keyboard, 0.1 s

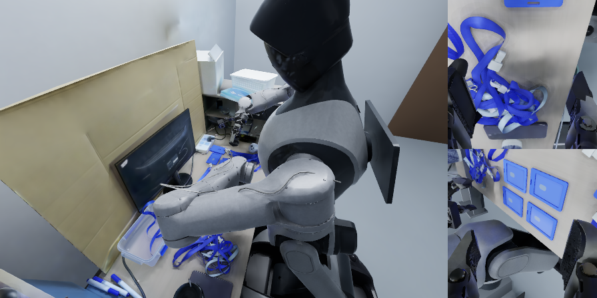R 51 668 915, -33 61 -72, 15 79 60, 75. L 62 752 524, 1 100 1, 94 -1 -33, 80. Camera 856, 0 61 79, 100 0 0

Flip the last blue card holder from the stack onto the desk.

L> a7 r5 s9
